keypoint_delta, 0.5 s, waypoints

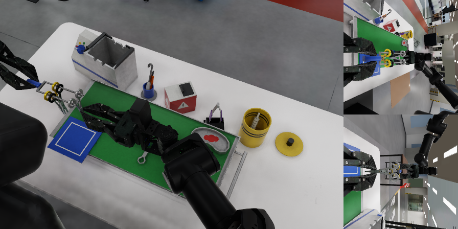R -232 815 545, -90 9 43, 43 0 90, 9. L -373 774 612, 82 42 -39, -43 1 -90, 14. Camera 1007, 0 83 55, 100 0 0

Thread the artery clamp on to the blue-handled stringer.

R458509520503500508495500491 L500500500506500513494500487
